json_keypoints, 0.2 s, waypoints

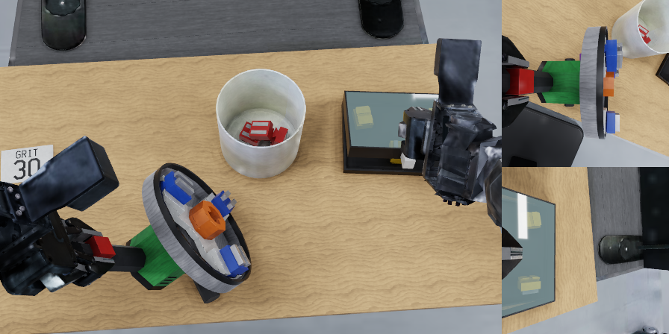R 498 -281 137, 64 -7 -76, -11 -99 0, 0. L 300 152 247, 13 -38 -92, -91 -40 4, 30. Camera 121 -14 895, 39 -3 -92, -7 -100 0
{"right": {"points": [420.5, -273.0, 228.9, 498.6, -271.2, 137.3, 496.5, -291.1, 137.3]}, "left": {"points": [285.2, 197.1, 357.3, 277.5, 141.9, 248.1, 323.1, 162.0, 246.1]}}

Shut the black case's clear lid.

{"right": {"points": [412.1, -271.5, 219.7, 490.2, -269.7, 128.0, 488.2, -289.6, 128.1]}, "left": {"points": [311.2, 192.4, 381.4, 319.8, 148.4, 269.6, 337.5, 157.6, 269.2]}}
